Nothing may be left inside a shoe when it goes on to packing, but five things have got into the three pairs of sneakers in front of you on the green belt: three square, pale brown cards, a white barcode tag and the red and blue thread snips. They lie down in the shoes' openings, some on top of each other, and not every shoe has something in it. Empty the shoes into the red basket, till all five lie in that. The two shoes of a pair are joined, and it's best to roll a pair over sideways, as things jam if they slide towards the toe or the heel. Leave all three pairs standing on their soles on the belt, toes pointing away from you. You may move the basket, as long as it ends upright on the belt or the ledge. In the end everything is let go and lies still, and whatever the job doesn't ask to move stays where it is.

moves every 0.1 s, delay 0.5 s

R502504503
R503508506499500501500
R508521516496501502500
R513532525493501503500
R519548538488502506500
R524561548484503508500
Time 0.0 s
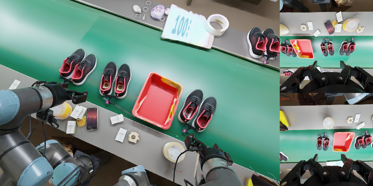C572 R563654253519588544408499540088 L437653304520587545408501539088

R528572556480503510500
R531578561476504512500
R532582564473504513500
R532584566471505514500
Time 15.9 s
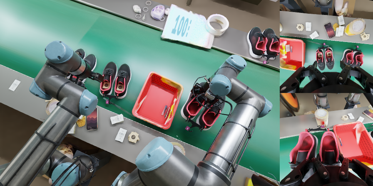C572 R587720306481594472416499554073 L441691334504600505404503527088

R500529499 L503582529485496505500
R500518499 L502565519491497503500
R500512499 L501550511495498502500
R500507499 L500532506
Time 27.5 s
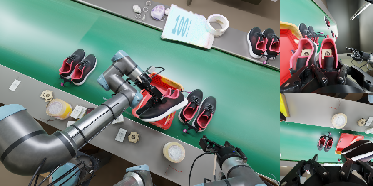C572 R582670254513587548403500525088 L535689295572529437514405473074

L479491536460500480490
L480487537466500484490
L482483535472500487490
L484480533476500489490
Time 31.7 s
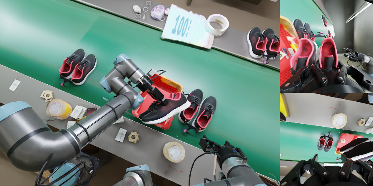C572 R582670254513587548403500525088 L532689300570542442521411461073

L411511563540549506490
L419513563537554501490
L426516563535557498490
L433519558531561494490
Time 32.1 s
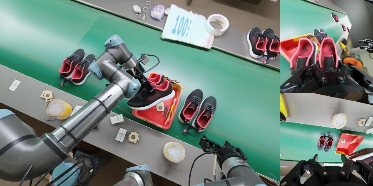C572 R582670254513587548403500525088 L515690316554571455526435429073

L439521553527565491490
L441524543521568490490
L441526535516570489490
L436530528510571491490
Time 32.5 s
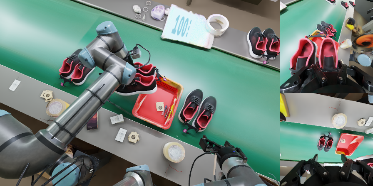C572 R582670254513587548403500525088 L492693333532589467490468406073

L432533522506572492490
L426538521503571495490
L422543522501570496490
L427553523500562498490
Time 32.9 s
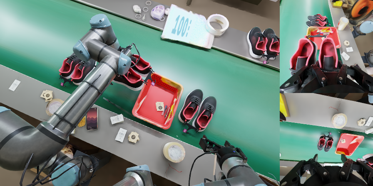C572 R582670254513587548403500525088 L479697343524593472446489417073

L432562524500555499490
L450578519499538500490
L466592513499525500490
L480593507499514500490
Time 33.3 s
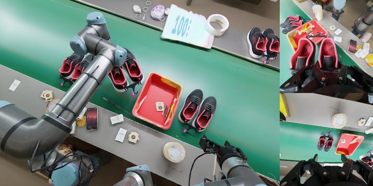C572 R582670254513587548403500525088 L464704349512594468408499461073

L489590503499507500490
L494575501500503500490
L496561500
L497545499
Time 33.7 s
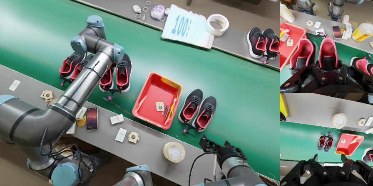C572 R582670254513587548403500525088 L447721355497594466400500509073

L497533499
L497523499
L498516499
L498510499
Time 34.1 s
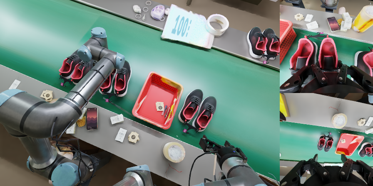C572 R582670254513587548403500525088 L445739356496594466401501515073

L498507499
L498505499
L498504499
L498503499
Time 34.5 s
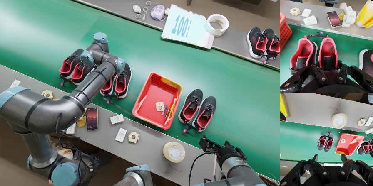C572 R582670254513587548403500525088 L445747356496594467401501515073

L498503499
L498502499
L498502500
L498502500
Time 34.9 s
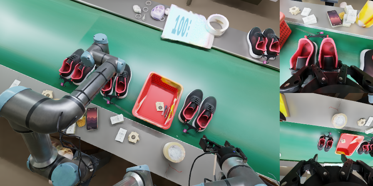C572 R582670254513587548403500525088 L445748356496594467401501515073

L498502500
L498501500
L498501499
L498501499
L498501499
L498501500
L498501500
L498501500499500501515
L498501499499500501515
L498501499499500501515
L498501499500500501515
L498501500500500501513
hold
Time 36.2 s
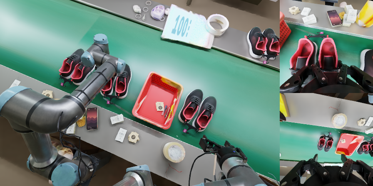C572 R582670254513587548403500525088 L445749356496594467401501515073

hold
hold
hold
hold
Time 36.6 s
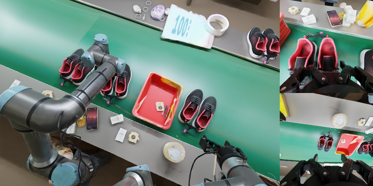C572 R582670254513587548403500525088 L444749356495594466401500515088

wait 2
L501498500
L501496500
L501490500
L500485500
L500469500
L500456500
L500439500
L500426500
L500425500
L500429500
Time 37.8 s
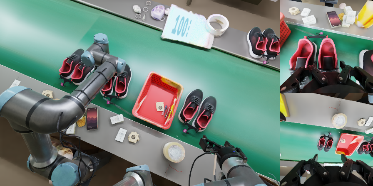C572 R582670254513587548403500525088 L444747356495594466401500515087

L500443500
L500457500
L500472500
L500484500
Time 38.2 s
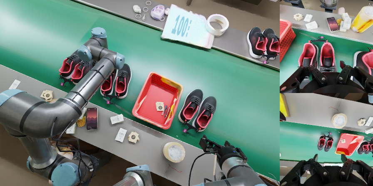C572 R582670254513587548403500525088 L444734356495594466401500515087

L500491500
L500496500
L500498500
hold
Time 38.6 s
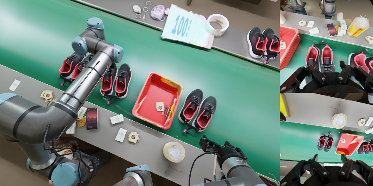C572 R582670254513587548403500525088 L444720356495594466401500515087

hold
hold
hold
hold
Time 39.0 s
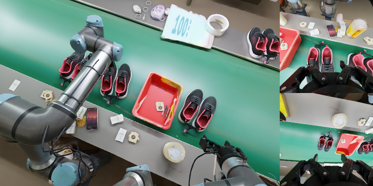C572 R582670254513587548403500525088 L444717356495594466401500515087

hold
hold
hold
hold
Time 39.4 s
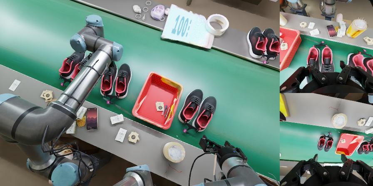C572 R582670254513587548403500525088 L444717356495594466401500515087

hold
hold
hold
hold
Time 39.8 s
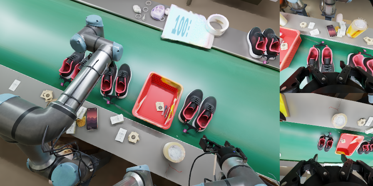C572 R582670254513587548403500525088 L444717356495594466401500515087

hold
hold
hold
hold
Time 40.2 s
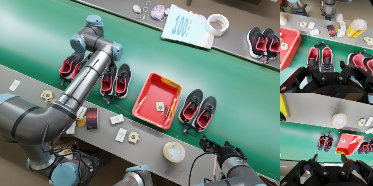C572 R582670254513587548403500525088 L444717356495594466401500515087

done
